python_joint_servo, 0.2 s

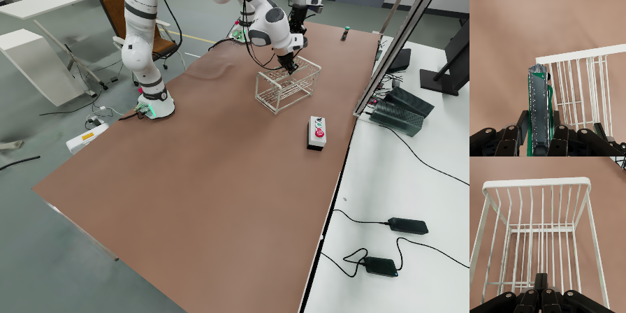R joints 38 26 -3 -109 43 157 -65, 578 -76 177, 21 48 -85, 91 -42 -1, 3. L joints -25 34 -27 -74 15 106 -107, 525 41 273, 0 0 -100, 83 -55 0, 33. Camera 814 -1086 757, -30 51 -80, 87 50 -1
right.servo_j([0.663, 0.450, -0.045, -1.900, 0.751, 2.736, -1.138])
right.gripper.move(0.003)
left.servo_j([-0.437, 0.599, -0.473, -1.296, 0.258, 1.844, -1.873])
left.gripper.move(0.033)

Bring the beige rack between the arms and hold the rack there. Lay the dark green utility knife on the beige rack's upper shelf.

right.servo_j([0.655, 0.461, -0.032, -1.899, 0.770, 2.754, -1.162])
right.gripper.move(0.000)
left.servo_j([-0.457, 0.630, -0.463, -1.246, 0.274, 1.821, -1.885])
left.gripper.move(0.000)
